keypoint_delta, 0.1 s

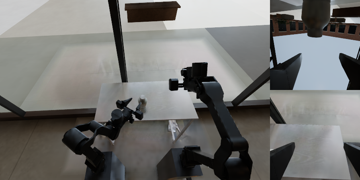R 253 505 458, -4 65 76, 100 0 5, 86. L -16 639 420, 54 3 84, -84 6 54, 67. Camera 845, -2 78 63, 100 3 0

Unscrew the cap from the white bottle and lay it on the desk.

R500500500 L503503500498495503505498497
